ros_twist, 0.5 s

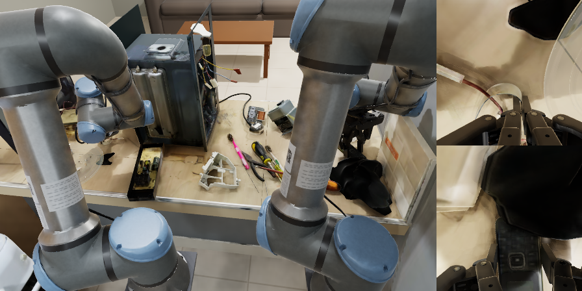R 473 -338 17, -18 -18 -97, -43 90 -8, 48. L 508 578 18, 28 28 -92, -72 70 0, 4. Camera -334 -11 746, 74 12 -66, 10 -99 -7

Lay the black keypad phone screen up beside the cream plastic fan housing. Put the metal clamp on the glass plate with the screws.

right_twist: {linear: {x: 0.008, y: 0.023, z: 0.006}, angular: {x: 0.06, y: -0.13, z: 0.00}}
right_gripper: {position: 0.008}
left_twist: {linear: {x: -0.031, y: -0.024, z: 0.000}, angular: {x: 0.00, y: 0.00, z: 0.00}}
left_gripper: {position: 0.000}
